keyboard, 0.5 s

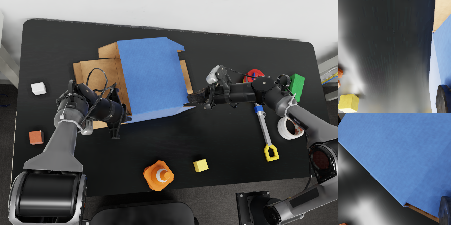R 261 729 245, -75 66 3, 49 53 69, 0. L 62 764 178, 58 82 4, -7 0 100, 3. Camera 850, 24 94 25, 97 -25 0

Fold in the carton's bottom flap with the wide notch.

R> a8 f3 s3 L> d7 f3 q1 z15
